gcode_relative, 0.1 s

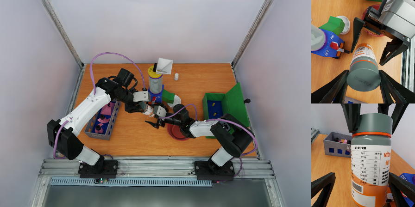R 250 34 157, 33 92 -20, 93 -27 26, 85. L 258 74 227, 8 -53 -85, -99 -11 -2, 49. Camera -160 -12 966, 51 2 -86, 1 -100 -1

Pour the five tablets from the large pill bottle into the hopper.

T1 G91 G1 X-0.1 Y-0.1 Z0.5 A-0.2 B-0.2 C0.0 S85.3
T2 G91 G1 X0.0 Y0.0 Z0.0 A0.0 B0.0 C0.0 S43.3
